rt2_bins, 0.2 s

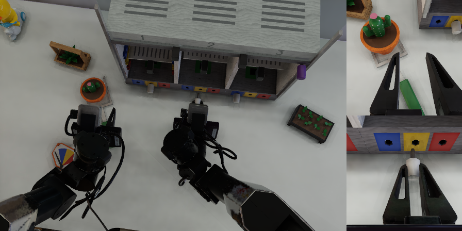R 399 22 24, 92 5 -40, 5 -100 0, 14. L 331 235 81, 87 4 -49, 5 -100 0, 33. Camera 147 42 855, 25 4 -97, 16 -99 0

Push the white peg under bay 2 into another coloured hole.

0 120 144 131 130 136 128 255 128 128 128 128 128 128 165
